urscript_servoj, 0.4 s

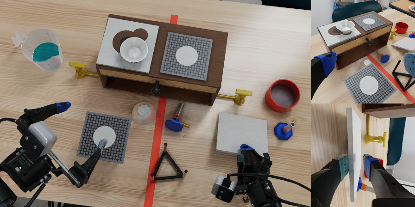R joints -10 41 -36 67 -41 -25 9, 260 -203 55, 84 31 -45, 47 -1 88, 17. L joints 46 -33 -9 120 -22 -25 -6, 224 125 235, 79 -57 -23, -58 -81 0, 94. Camera 66 -31 899, 31 5 -95, 16 -99 0
servoj([-0.1772, 0.7146, -0.6296, 1.1694, -0.7119, -0.4351, 0.1559]) # right
rq_move(208) # right
servoj([0.7978, -0.5798, -0.1639, 2.0873, -0.3774, -0.4344, -0.1027]) # left
rq_move(0) # left

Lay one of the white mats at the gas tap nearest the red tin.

servoj([-0.1703, 0.7106, -0.6380, 1.1644, -0.7166, -0.4318, 0.1589]) # right
rq_move(230) # right
